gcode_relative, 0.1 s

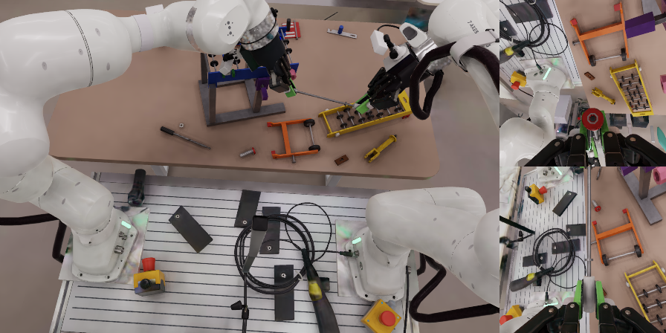R 269 -288 229, -25 59 -77, 94 -4 -34, 14. L 286 -102 254, -18 -48 -86, 98 -7 -17, 11. Camera -258 -27 1010, 40 1 -92, 6 -100 1

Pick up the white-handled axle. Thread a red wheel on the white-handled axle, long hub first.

T1 G91 G1 X0.0 Y0.0 Z0.0 A0.0 B0.0 C0.0 S0.0
T2 G91 G1 X-0.6 Y-2.7 Z-0.2 A0.0 B0.0 C0.0 S0.0
